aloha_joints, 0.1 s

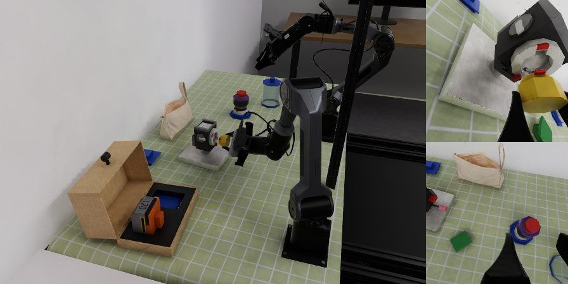R joints 0 55 -51 1 48 -11, 269 -299 261, 70 3 -71, 14 -99 9, 53. L joints -61 110 -36 -41 -55 -38, 300 4 84, 89 -38 -26, -6 -65 76, 40. Camera 0 1059 745, 27 -81 -52, -95 -32 0
[-1.073, 1.925, -0.631, -0.715, -0.959, -0.659, 0.40, -0.003, 0.957, -0.894, 0.009, 0.836, -0.191, 0.53]

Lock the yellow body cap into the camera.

[-1.074, 1.923, -0.632, -0.714, -0.978, -0.659, 0.00, -0.003, 0.957, -0.894, 0.009, 0.836, -0.191, 0.54]
